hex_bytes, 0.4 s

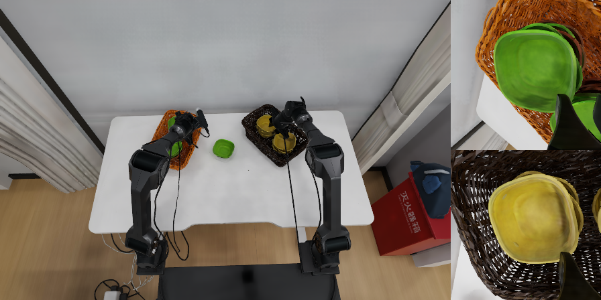R 207 1020 700, -21 95 25, 39 31 -86, 27. L -190 988 669, -24 87 42, 38 49 -79, 25. Camera 1152, -1 87 50, 100 1 0

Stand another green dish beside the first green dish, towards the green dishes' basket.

800800800800800800BBF802809805800800800BC4
